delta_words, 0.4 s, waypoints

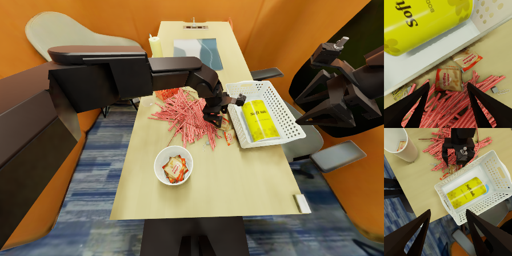R 265 223 184, -34 93 15, 40 0 92, 69. L 125 406 286, 44 88 -19, -41 1 -91, 74. Base. Camera 444, 1 86 51, 100 -1 0

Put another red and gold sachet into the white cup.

R right 0 close 1 L right 10 down 21 near 4 tipaway 0 open 1 B500500500
